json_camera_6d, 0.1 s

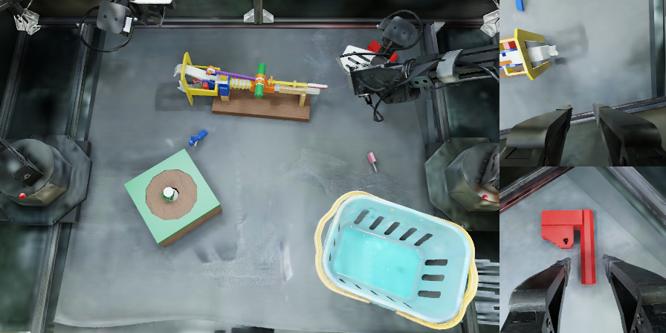R 301 -227 920, 43 -34 84, 81 56 -19, 31. L -203 -301 830, 2 32 95, -97 -24 10, 24. Camera 862, -2 -32 -95
{"right": {"position": [0.301, -0.227, 0.920], "rotation": [0.403, -0.758, -0.513, 0.806, 0.560, -0.194], "gripper": 0.031}, "left": {"position": [-0.203, -0.301, 0.830], "rotation": [-0.257, 0.917, -0.305, -0.966, -0.236, 0.102], "gripper": 0.024}}

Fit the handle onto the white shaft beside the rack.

{"right": {"position": [0.304, -0.224, 0.935], "rotation": [0.401, -0.758, -0.515, 0.802, 0.562, -0.202], "gripper": 0.031}, "left": {"position": [-0.203, -0.301, 0.830], "rotation": [-0.255, 0.917, -0.306, -0.967, -0.235, 0.102], "gripper": 0.022}}
